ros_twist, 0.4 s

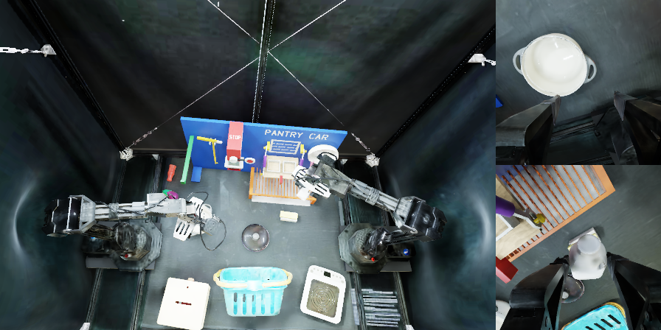R 183 -205 207, 12 -5 -99, -59 -80 -4, 38. L 50 233 166, 0 -3 -100, -94 35 -1, 56. Camera -231 66 1244, 45 -4 -89, 1 -100 5

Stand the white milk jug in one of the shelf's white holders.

right_twist: {linear: {x: 0.032, y: 0.048, z: 0.043}, angular: {x: -0.18, y: -0.30, z: 0.06}}
right_gripper: {position: 0.000}
left_twist: {linear: {x: 0.087, y: 0.073, z: -0.037}, angular: {x: -0.01, y: 0.00, z: -0.12}}
left_gripper: {position: 0.057}
